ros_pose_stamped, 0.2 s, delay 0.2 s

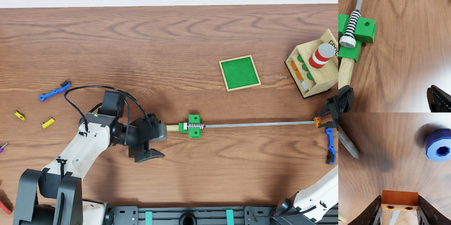R 290 -410 44, -3 44 -90, -99 -14 -3, 32. L 214 88 90, -3 -75 -66, -99 -7 13, 68. Camera 22 31 905, 33 3 -94, 0 -100 -4
right_pose: {position: {x: 0.2904, y: -0.4101, z: 0.0439}, orientation: {x: -0.739, y: 0.635, z: 0.158, w: 0.159}}
right_gripper: {position: 0.0318}
left_pose: {position: {x: 0.2138, y: 0.0875, z: 0.0902}, orientation: {x: 0.687, y: -0.601, z: 0.255, w: 0.320}}
left_gripper: {position: 0.0679}

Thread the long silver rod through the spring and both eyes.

right_pose: {position: {x: 0.2923, y: -0.4004, z: 0.0538}, orientation: {x: -0.742, y: 0.634, z: 0.143, w: 0.161}}
right_gripper: {position: 0.0000}
left_pose: {position: {x: 0.2772, y: 0.1734, z: 0.0739}, orientation: {x: 0.691, y: -0.672, z: 0.195, w: 0.183}}
left_gripper: {position: 0.0689}
